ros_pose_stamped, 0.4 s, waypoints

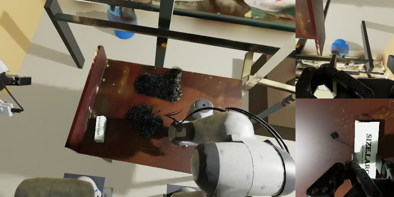R 333 -237 21, -10 0 -99, 24 97 -3, 36. L 374 455 425, 48 -1 -88, 0 100 -1, 88. Camera 62 -39 1163, 36 2 -93, 10 -99 2
right_pose: {position: {x: 0.3328, y: -0.2373, z: 0.0210}, orientation: {x: -0.122, y: -0.991, z: 0.008, w: 0.049}}
right_gripper: {position: 0.0358}
left_pose: {position: {x: 0.3745, y: 0.4551, z: 0.4253}, orientation: {x: -0.002, y: 0.969, z: -0.004, w: 0.249}}
left_gripper: {position: 0.0876}

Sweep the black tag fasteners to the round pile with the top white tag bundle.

right_pose: {position: {x: 0.3430, y: -0.1775, z: 0.0144}, orientation: {x: -0.125, y: -0.991, z: 0.008, w: 0.055}}
right_gripper: {position: 0.0004}
